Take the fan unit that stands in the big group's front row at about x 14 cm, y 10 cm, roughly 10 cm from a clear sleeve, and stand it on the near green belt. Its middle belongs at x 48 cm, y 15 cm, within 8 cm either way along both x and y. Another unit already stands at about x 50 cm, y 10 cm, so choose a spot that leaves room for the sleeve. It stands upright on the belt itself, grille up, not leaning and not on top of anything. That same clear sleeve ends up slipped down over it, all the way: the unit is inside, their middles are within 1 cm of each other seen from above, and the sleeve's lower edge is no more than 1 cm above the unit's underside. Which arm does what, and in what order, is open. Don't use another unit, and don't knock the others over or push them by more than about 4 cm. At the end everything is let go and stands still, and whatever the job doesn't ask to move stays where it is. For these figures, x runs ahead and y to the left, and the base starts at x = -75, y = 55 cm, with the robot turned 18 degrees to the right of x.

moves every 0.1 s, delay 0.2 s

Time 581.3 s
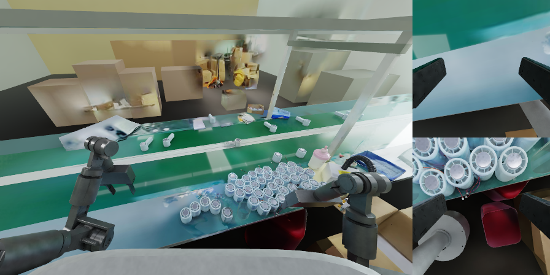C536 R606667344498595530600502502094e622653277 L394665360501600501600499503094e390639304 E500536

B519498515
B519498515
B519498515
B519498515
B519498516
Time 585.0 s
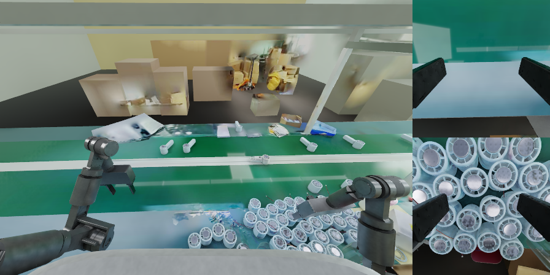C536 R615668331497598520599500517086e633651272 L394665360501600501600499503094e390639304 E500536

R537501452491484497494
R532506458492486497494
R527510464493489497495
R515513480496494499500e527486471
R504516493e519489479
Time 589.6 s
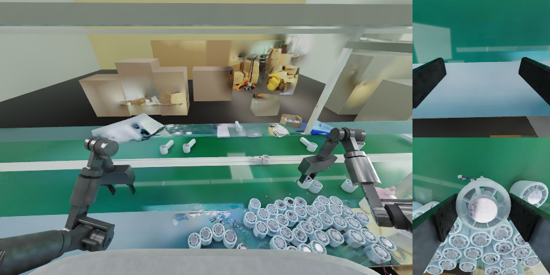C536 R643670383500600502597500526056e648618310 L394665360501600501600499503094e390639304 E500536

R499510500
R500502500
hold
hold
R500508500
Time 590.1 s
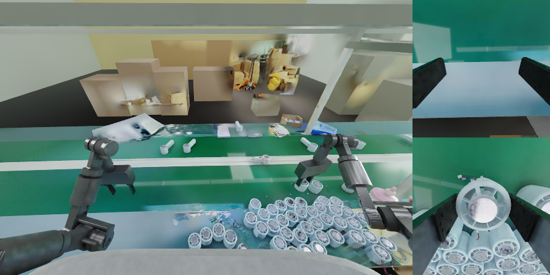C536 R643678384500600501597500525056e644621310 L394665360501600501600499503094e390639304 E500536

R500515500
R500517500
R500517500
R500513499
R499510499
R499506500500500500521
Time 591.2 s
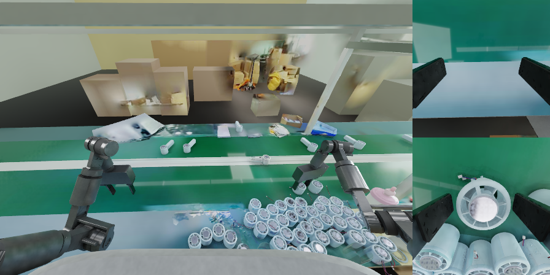C536 R643687385500600501597500525076e643623308 L394665360501600501600499503094e390639304 E500536

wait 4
R500492500
R500484500
R501471499
R501461498
R504461483500502500500
R507465467500504500500
R511481454500504500500
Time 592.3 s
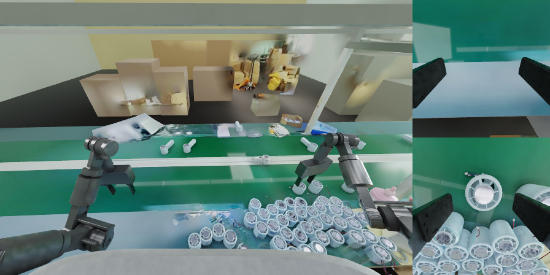C536 R643674383500600501597499525076e645621308 L394665360501600501600499503094e390639304 E500536

R513495446500505500500e516523462
R514501442499505500500e515523458
R513502442499505500500
R514502442499505500500
R513501442500505500500
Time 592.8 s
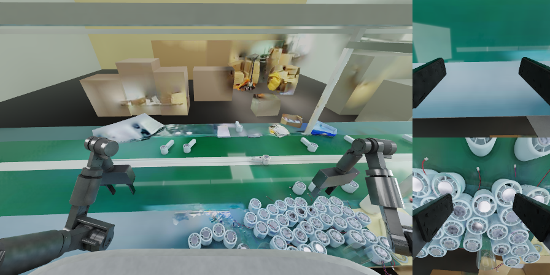C536 R649666357500600501599500517076e655629292 L394665360501600501600499503094e390639304 E500536

R513501442500505500500
R513502442499505500500
R513501442499505500500
R513501441499505500500
R511505448500504500500e517495442
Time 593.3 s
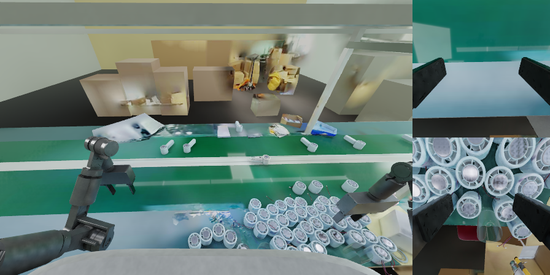C536 R656667326500600501600500507076e664634266 L394665360501600501600499503094e390639304 E500536

R510510455500504500500e514492443
R506513473
R502515491
R500509498
R499502499
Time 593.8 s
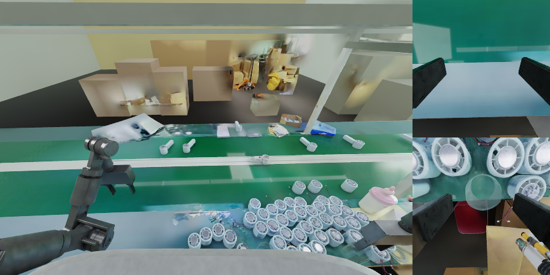C536 R661671304500600501600500500076e670633241 L394665360501600501600499503094e390639304 E500536

hold
hold
R500507501
R500513501
R500516501
R500518500
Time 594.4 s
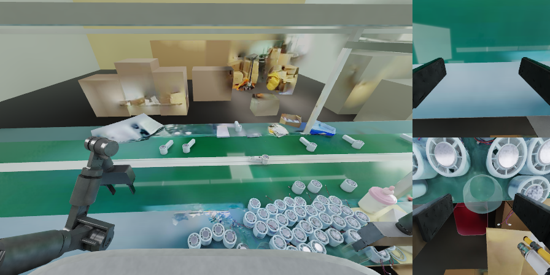C536 R661673305500600501600500500076e669634239 L394665360501600501600499503094e390639304 E500536

R500518500
R500517500
R500514499499500499495
R500512499499500499495
R499506500500500500492
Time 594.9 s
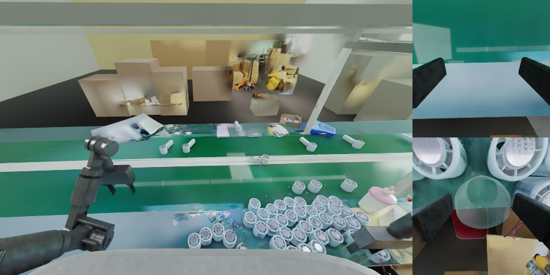C536 R661683305500600501600500500075e667636235 L394665360501600501600499503094e390639304 E500536

R499501500500500500492
R500500500500500500492
R500500500500500500492
R500500500500500500492
R500500500500500500492
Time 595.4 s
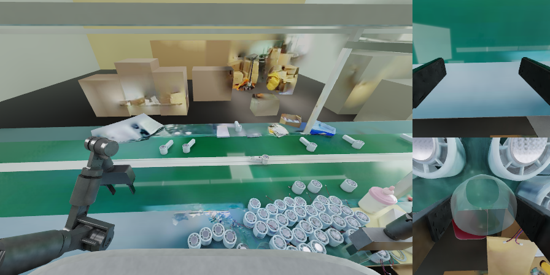C536 R661685305501600501600499500064e666637235 L394665360501600501600499503094e390639304 E500536

R500500500500500500495
R500500500500500500495
R500492500500500500506
R500484500
R500474501
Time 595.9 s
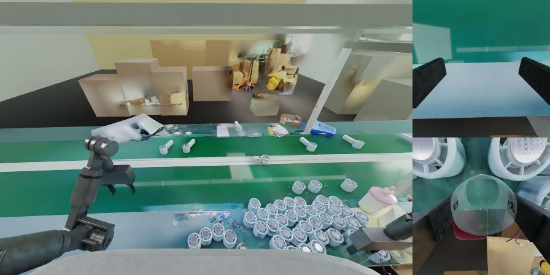C536 R661685305501600500600499500062e667636235 L394665360501600501600499503094e390639304 E500536

R501466501
R500460505
R498456509
R495466529
R491478546
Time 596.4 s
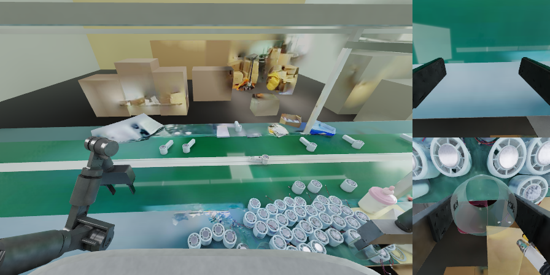C536 R660668306500600500600500500062e669633245 L394665360501600501600499503094e390639304 E500536

R488488554e496491555
R488496557e493490550
R489498558501500500500
R487498558
R487498557
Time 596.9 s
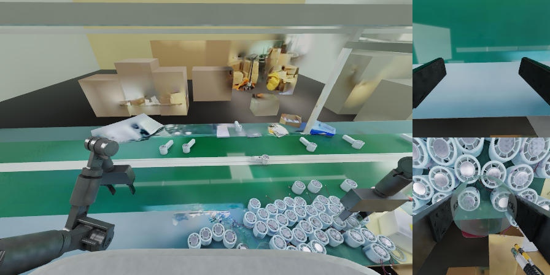C536 R656660327501600500600499500062e669629270 L394665360501600501600499503094e390639304 E500536

R486498557
R487498557501501501500
R487498558
R487499556
R487498555
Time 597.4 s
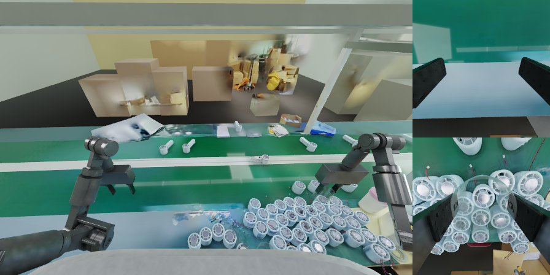C536 R649660361500600501600500499062e657623297 L394665360501600501600499503094e390639304 E500536

R490503543
R492507531
R496512515
R498514504e490507501
R499513500e491508499
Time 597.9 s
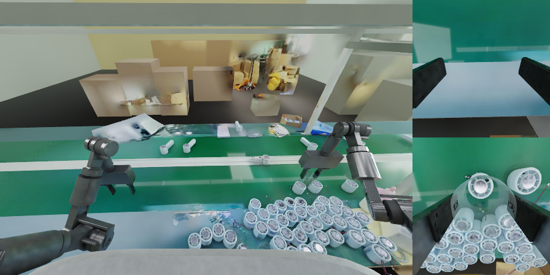C536 R643662384499600501600501499062e647615313 L394665360501600501600499503094e390639304 E500536

R499512499
R500506500
hold
hold
hold
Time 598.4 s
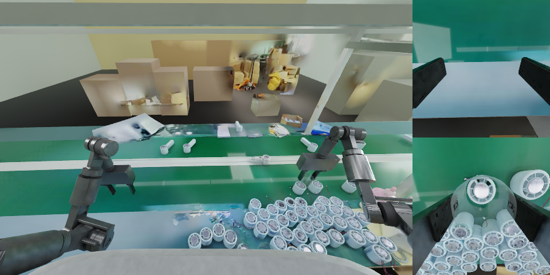C536 R644667384500600501600500499062e644618312 L394665360501600501600499503094e390639304 E500536

R499502500
R498504501
R498506501
R499508500
R500510500
R500510500
R500512500e493507498
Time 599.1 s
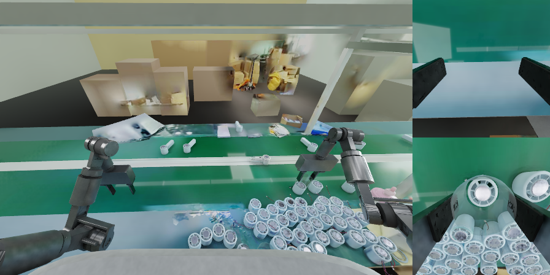C536 R643670385500600501600500499062e643619312 L394665360501600501600499503094e390639304 E500536

R500514500e492507498
R499516499
R500517500
R500517500
R500516500
